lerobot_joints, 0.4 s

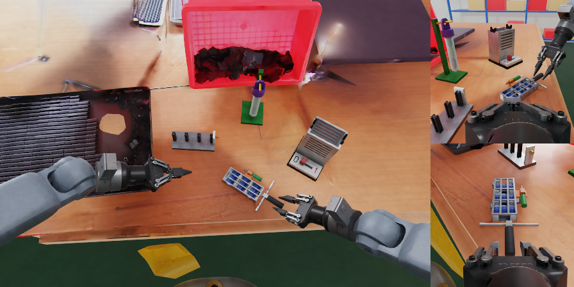R joints 42 9 -120 115 58 1 -6, 364 -212 14, 43 57 -71, 80 -60 0, 36. L joints -24 -29 88 -98 -65 -13 33, 441 52 114, 15 -90 -41, -99 -17 0, 0. Camera 155 0 901, 43 -3 -90, -5 -100 1
{"right_j1.pos": 41.9, "right_j2.pos": 9.3, "right_j3.pos": -120.5, "right_j4.pos": 115.4, "right_j5.pos": 58.1, "right_j6.pos": 1.2, "right_j7.pos": -5.7, "right_grip.pos": 34, "left_j1.pos": -23.8, "left_j2.pos": -29.3, "left_j3.pos": 88.1, "left_j4.pos": -97.7, "left_j5.pos": -65.1, "left_j6.pos": -13.4, "left_j7.pos": 33.1, "left_grip.pos": 0}

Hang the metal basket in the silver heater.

{"right_j1.pos": 41.7, "right_j2.pos": 9.5, "right_j3.pos": -120.5, "right_j4.pos": 115.2, "right_j5.pos": 58.4, "right_j6.pos": 1.4, "right_j7.pos": -5.6, "right_grip.pos": 0, "left_j1.pos": -23.8, "left_j2.pos": -29.3, "left_j3.pos": 88.1, "left_j4.pos": -97.7, "left_j5.pos": -65.1, "left_j6.pos": -13.4, "left_j7.pos": 33.1, "left_grip.pos": 0}
